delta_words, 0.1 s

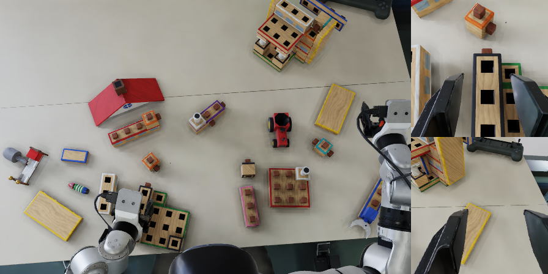R 378 786 331, 5 40 92, 100 -7 -2, 52. L -148 881 139, 14 69 71, 98 2 -21, 43. Camera 950, 0 95 31, 100 0 0

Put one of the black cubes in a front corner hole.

R left 23 up 18 away 11 tipaway 4 ccw 6 tipright 4 open 1 L tipaway 0 open 1
